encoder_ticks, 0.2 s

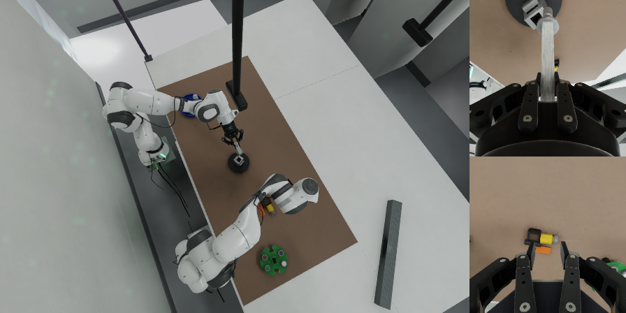R joints 2 9 6 -94 -1 105 1, 612 -322 253, 0 1 -100, 14 -99 -1, 40. L joints -10 -11 -18 -127 -53 128 -77, 477 70 259, 7 -68 -73, 99 -7 15, 21. Camera 273 -331 1453, 13 28 -95, 91 -42 0
2074,2156,2111,975,2034,3239,2054,40,1937,1920,1849,607,1450,3502,1173,21

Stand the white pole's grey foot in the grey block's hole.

2074,2156,2111,975,2034,3239,2054,40,1934,1934,1845,624,1426,3491,1109,0
